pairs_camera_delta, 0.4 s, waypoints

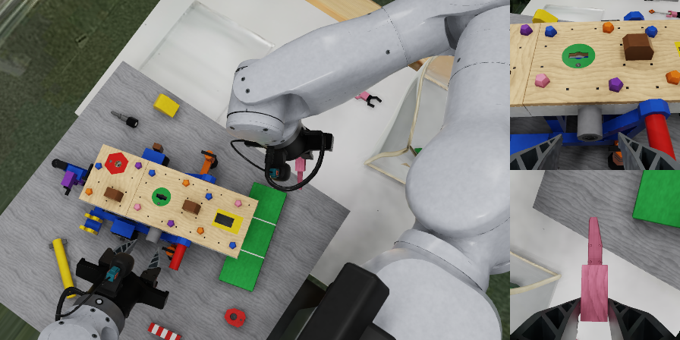R 77 -24 1045, 28 27 92, -95 -7 30, 15. L -178 131 984, 23 -49 84, 94 34 -6, 37. Camera 1240, 0 -23 -97

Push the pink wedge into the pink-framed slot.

R: position x=-35 y=-37 z=-12 rotation rx=+2.7 ry=-2.0 rz=-1.8 grip=-15 | L: position x=+0 y=+0 z=+0 grip=+1
